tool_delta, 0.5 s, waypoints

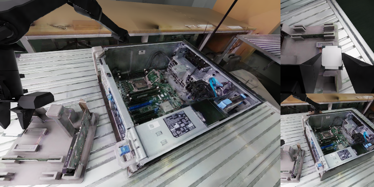R -292 328 131, 7 82 -57, -100 8 -1, 41. Camera 398, 11 75 65, 99 -14 0

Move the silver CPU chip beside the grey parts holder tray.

R453481458486493529495
